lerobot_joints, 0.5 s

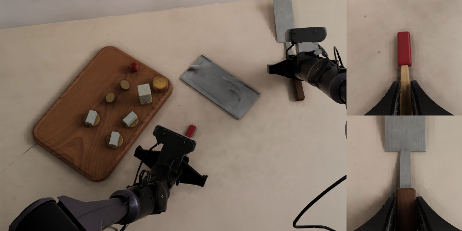R joints -15 127 -73 35 3 -38, 520 -362 13, 61 -4 -79, -7 -100 0, 20. L joints -56 120 -56 -50 -20 36, 325 -44 12, 60 -38 -71, -55 -84 -2, 10. Camera 7 17 949, 40 -6 -91, -14 -99 0
{"right_j1.pos": -14.9, "right_j2.pos": 126.7, "right_j3.pos": -73.2, "right_j4.pos": 35.2, "right_j5.pos": 3.4, "right_j6.pos": -38.4, "right_grip.pos": 20, "left_j1.pos": -56.4, "left_j2.pos": 120.5, "left_j3.pos": -56.4, "left_j4.pos": -50.3, "left_j5.pos": -19.9, "left_j6.pos": 35.5, "left_grip.pos": 10}

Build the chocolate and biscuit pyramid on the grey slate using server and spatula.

{"right_j1.pos": -14.9, "right_j2.pos": 123.6, "right_j3.pos": -71.8, "right_j4.pos": 37.7, "right_j5.pos": 3.3, "right_j6.pos": -40.9, "right_grip.pos": 0, "left_j1.pos": -56.3, "left_j2.pos": 116.9, "left_j3.pos": -57.2, "left_j4.pos": -62.4, "left_j5.pos": -16.8, "left_j6.pos": 48.2, "left_grip.pos": 0}
